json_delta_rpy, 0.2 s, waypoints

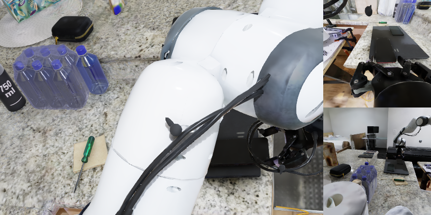R 420 -219 34, 5 88 -47, 100 -6 -1, 87. Camera -144 -184 789, 69 21 -69, 6 -97 -24

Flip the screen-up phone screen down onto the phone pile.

{"arm": {"position": {"x": 1.4, "y": 0.6, "z": -13.5}, "rotation": {"roll": 0.0, "pitch": -0.1, "yaw": -0.1}, "grip": 1.00}}
